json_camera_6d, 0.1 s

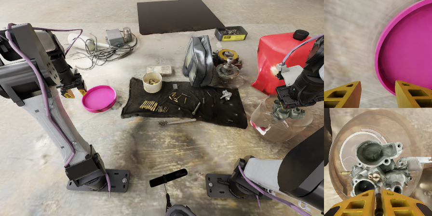R 417 -13 484, 38 35 86, 92 -21 -33, 7. L -376 -60 666, 1 62 78, 93 -30 22, 36. Camera 553, -1 -61 -79
{"right": {"position": [0.417, -0.013, 0.484], "rotation": [-0.067, -0.914, 0.400, 0.921, -0.211, -0.327], "gripper": 0.007}, "left": {"position": [-0.376, -0.060, 0.666], "rotation": [-0.372, -0.724, 0.581, 0.928, -0.300, 0.221], "gripper": 0.036}}

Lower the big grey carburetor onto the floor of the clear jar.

{"right": {"position": [0.423, -0.002, 0.507], "rotation": [-0.063, -0.927, 0.369, 0.933, -0.185, -0.308], "gripper": 0.000}, "left": {"position": [-0.376, -0.060, 0.666], "rotation": [-0.371, -0.725, 0.580, 0.928, -0.299, 0.220], "gripper": 0.035}}
